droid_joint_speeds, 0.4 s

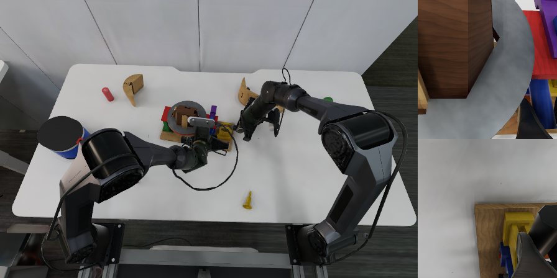R joints 19 116 -75 17 46 108, 367 -126 93, 5 29 -96, -98 18 1, 20. L joints -54 122 -58 -71 -28 33, 342 -10 66, 68 -20 -71, -18 -98 10, 26. Camera -12 3 765, 44 -2 -90, 0 -100 2

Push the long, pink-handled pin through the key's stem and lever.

[0.00, 0.00, 0.00, 0.00, 0.00, 0.00, 1.00, -0.17, -0.33, 0.30, -0.24, -0.06, 0.15, 0.74]
